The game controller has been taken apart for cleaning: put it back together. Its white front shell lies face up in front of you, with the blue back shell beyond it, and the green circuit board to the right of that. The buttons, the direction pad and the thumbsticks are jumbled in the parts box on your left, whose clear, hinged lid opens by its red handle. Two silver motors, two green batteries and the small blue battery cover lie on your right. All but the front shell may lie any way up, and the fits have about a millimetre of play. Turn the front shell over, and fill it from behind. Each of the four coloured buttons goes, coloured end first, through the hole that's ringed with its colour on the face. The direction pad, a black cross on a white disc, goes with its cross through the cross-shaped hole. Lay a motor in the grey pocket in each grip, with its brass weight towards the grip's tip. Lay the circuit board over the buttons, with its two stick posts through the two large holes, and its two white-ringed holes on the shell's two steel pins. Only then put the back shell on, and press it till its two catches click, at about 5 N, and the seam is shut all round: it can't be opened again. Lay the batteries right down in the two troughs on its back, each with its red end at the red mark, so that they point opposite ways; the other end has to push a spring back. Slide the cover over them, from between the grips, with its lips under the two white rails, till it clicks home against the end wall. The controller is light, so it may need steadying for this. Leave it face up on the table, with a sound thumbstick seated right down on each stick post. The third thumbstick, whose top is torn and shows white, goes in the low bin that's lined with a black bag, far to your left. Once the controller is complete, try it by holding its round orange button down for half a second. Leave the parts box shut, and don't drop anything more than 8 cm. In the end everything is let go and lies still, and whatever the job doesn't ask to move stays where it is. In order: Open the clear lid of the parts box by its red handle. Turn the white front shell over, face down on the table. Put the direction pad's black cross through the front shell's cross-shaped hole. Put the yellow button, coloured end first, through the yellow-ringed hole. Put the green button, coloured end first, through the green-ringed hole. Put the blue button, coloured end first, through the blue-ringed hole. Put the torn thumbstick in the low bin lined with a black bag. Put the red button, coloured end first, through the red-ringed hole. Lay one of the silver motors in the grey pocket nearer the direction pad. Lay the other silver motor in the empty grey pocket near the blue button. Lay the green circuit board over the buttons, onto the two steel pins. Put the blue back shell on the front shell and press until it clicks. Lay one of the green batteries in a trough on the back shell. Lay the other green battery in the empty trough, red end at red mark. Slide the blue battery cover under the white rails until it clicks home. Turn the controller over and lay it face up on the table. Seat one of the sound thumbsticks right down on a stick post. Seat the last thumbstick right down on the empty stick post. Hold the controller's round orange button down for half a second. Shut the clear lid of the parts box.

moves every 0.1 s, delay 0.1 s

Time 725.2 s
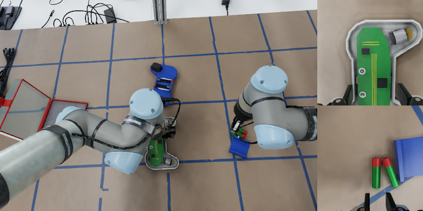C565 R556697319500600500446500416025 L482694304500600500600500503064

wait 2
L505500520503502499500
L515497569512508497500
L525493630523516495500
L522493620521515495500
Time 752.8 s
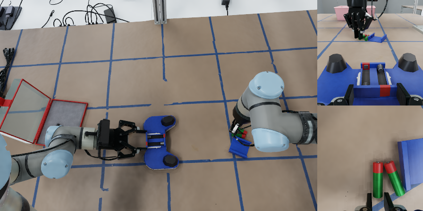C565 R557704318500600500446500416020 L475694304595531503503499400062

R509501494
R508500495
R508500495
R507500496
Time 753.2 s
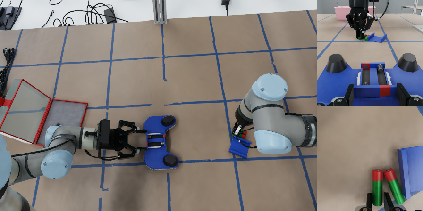C565 R559704317500600500446500416020 L475694304595531503503499400062

R506500496
R506500497
R505500497
R505499497
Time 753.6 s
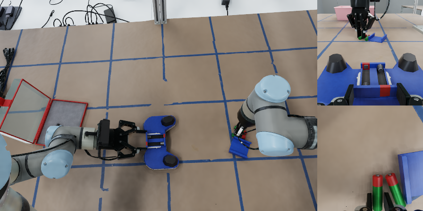C565 R560704316500600500446500416020 L475694304595531503503499400062

R504499497
R504499498
R504500498
R504500498
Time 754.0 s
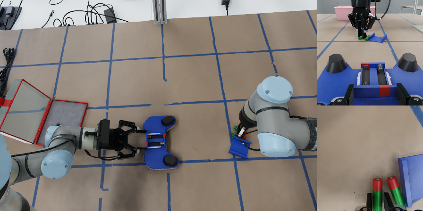C565 R561704315500600500446500416020 L475694304595531503503499400062

R503500498
R503500498
R503499498
R504499498
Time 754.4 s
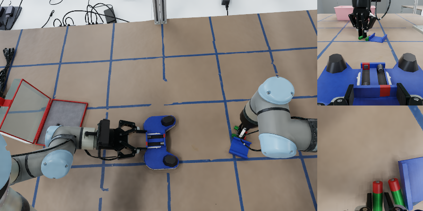C565 R562704315500600500446500416020 L475694304595531503503499400062

R504499498
R503500498
R502500499
hold
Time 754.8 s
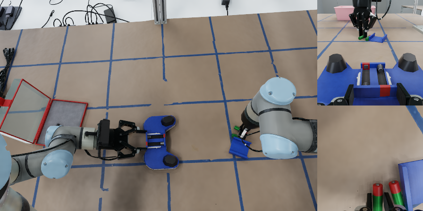C565 R563704314500600500446500416020 L475694304595531503503499400062

hold
hold
R500499500500500500480
R500499500500500500480
R500499500500500500480
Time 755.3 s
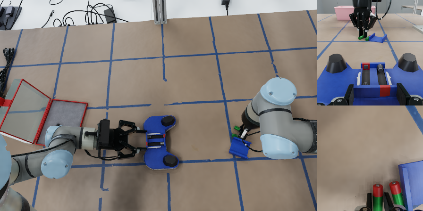C565 R563704314500600500446500416020 L475694304595531503503499400062

hold
R500500499500500500487
R500500500500500500487
R500494500500500500487
R500489500
R500483500
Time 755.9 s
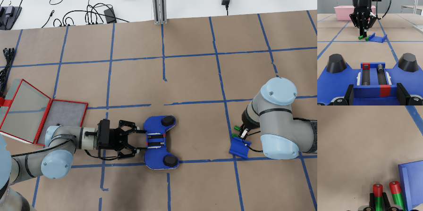C565 R563704314500600500446500416013 L475694304595531503503499400062

R500479501
R500479501
R500478500
R500477500
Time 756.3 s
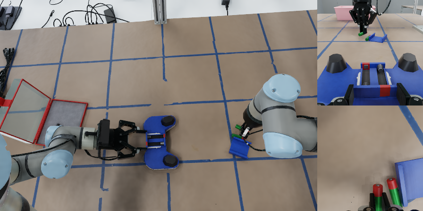C565 R563699314500600500446500416013 L475694304595531503503499400062

R500476500
R500475501
R500480501
R500480501
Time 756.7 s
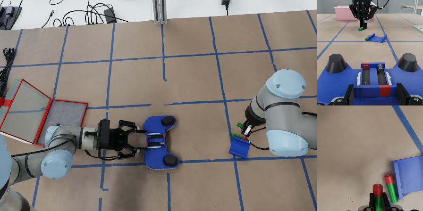C565 R563694314500600500446500416013 L475694304595531503503499400062

R500479501
R500478501
R500476501
R500480501
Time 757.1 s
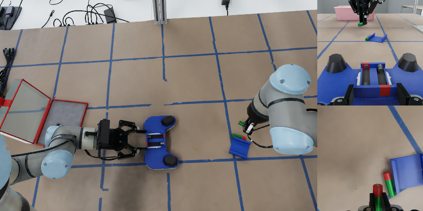C565 R563689314500600500446500416013 L475694304595531503503499400062

R500486501
R500491501
R500495501
R500498501
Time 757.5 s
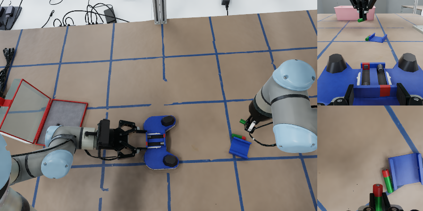C565 R563685314500600500446500416013 L475694304595531503503499400062

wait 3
R496500501500498499490
R484500505498495498490
R466499509496491496490
R443500513494485493490
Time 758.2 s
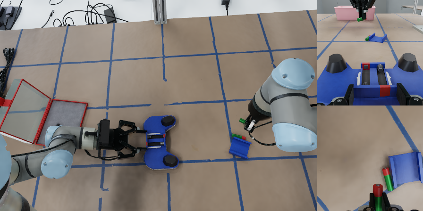C565 R562684315500600500447500415013 L475694304595531503503499400062

R419501514493480490490
R396502512493475487490
R377504506493472485490
R400504502495478488490
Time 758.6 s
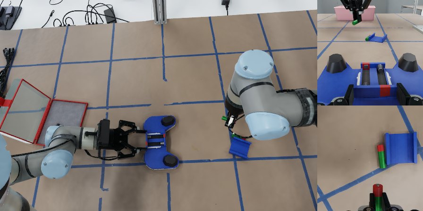C565 R545684318508600495460499408013 L475694304595531503503499400062

R391506494496476487490
R385508484497476486490
R377510475498474485490
R403508477499479488490
